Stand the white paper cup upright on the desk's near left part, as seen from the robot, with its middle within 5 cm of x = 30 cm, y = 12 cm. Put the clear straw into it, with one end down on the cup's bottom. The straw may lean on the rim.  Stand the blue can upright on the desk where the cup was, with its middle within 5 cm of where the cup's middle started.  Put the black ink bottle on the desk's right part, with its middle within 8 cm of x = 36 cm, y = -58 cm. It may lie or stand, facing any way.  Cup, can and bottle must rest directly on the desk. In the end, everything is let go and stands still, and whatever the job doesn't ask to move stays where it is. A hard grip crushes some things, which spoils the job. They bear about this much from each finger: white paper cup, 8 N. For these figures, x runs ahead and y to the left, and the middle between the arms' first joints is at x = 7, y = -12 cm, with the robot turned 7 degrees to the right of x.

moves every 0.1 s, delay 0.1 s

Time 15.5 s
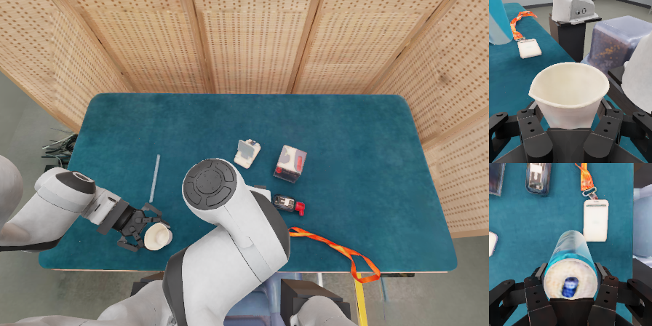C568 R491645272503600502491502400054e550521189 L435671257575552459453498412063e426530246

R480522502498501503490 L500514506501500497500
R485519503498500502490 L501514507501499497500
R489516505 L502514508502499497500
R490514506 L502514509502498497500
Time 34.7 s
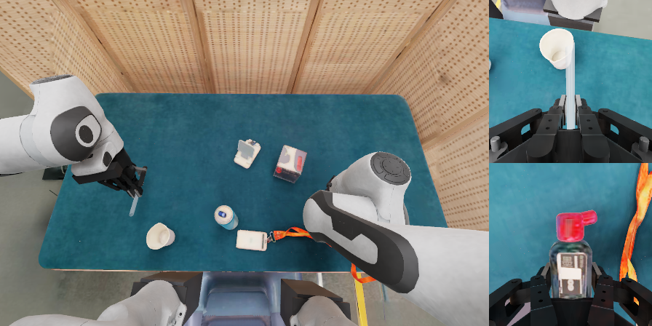C568 R568669284499600499471499404044e558521209 L422646286512588455402503480010e428521217

R542500497 L519464479488491491490
R545500497 L520467477488491490490
R547500498 L521469475487490490490
R543500499 L520473477488490490490
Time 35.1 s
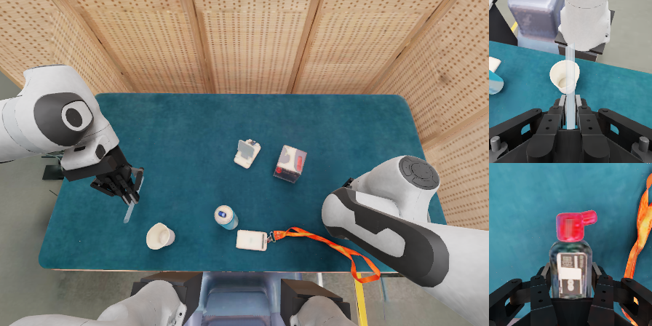C568 R580669282499600499471499404044e560521208 L425637278519579442404502473010e428521216

R546501501 L521476476488490490490
R549502502 L522479474487489490490
R545503503 L521482477488490490490
R545511503 L523486473485489489490
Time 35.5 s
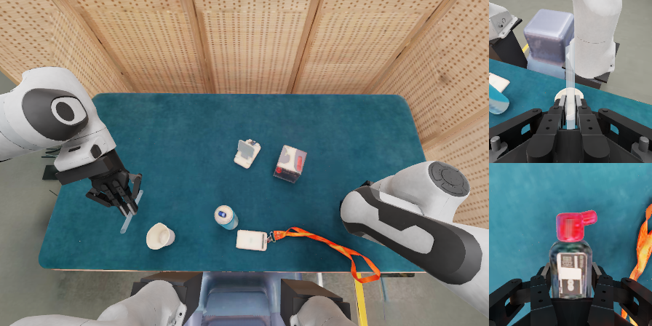C568 R590668280499600500471500404044e562521208 L428632271526570433406502466010e427521216

R543518503 L524491469483488489490
R534520505498498498490 L521495475487490490490
R528525506498499498490 L521501477487490491490
R522527507 L521502479488491491490
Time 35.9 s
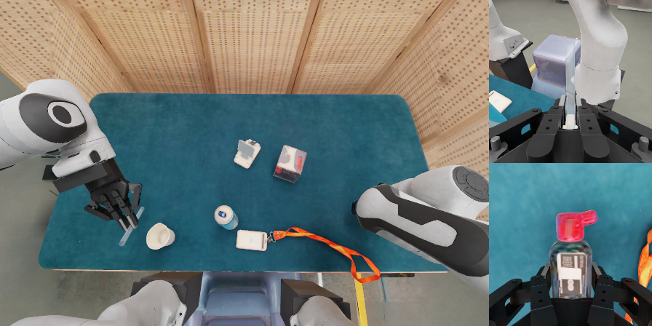C568 R599669279499600501471501404044e565521210 L432629262534557425409500459010e427521217

R519527507 L521502480489491491490
R518525507 L519502483490491491490
R517525507 L518501486492492492490
R515523508 L516500489493492492490
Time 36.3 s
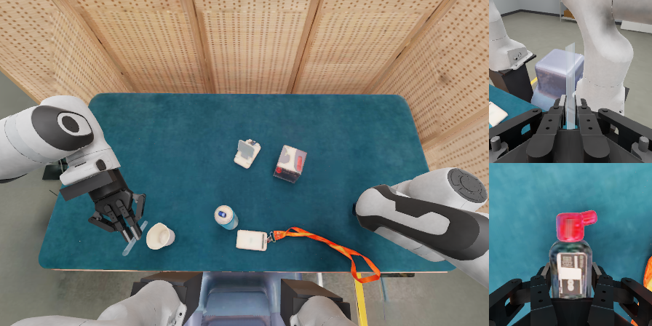C568 R601674279500600500472500404044e567523216 L434630256539547421411498455010e427521220

R514522508 L516499491495492493490
R512522508 L516499493495492493490
R512519508 L515498495497493493490
R511520508 L514498496497493493490
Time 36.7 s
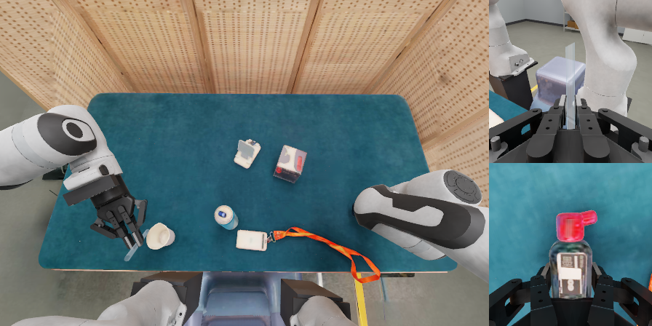C568 R602677279500600500472500404044e569524220 L436631252542541419412496452010e427522222

R510520508 L514499496497493493490
R510518508 L513499497498494493490
R509516508 L513499499499494494490
R509514508 L512498501499494494490
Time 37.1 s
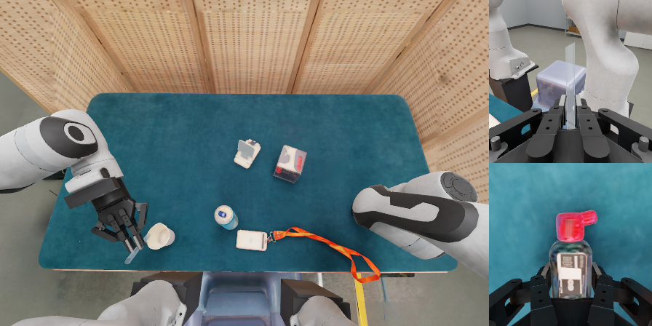C568 R602679278500600500472500404044e569525222 L437631251543539419413495451010e427522223

R508512508 L512498502500494494490
R508512508 L511498502500494494490
R507512506 L511498502500495494490
R505511503 L509498501500496495490
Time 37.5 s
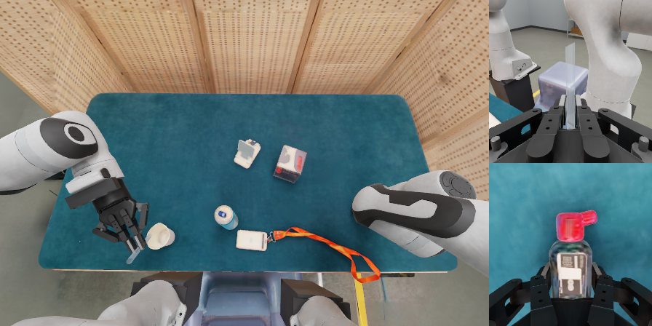C568 R604680280500600501472501404044e570525224 L438631251546538419414496450010e427522223

R502508500 L505499501501498496490
R500504499 L503500500501499497490
hold
R499500498
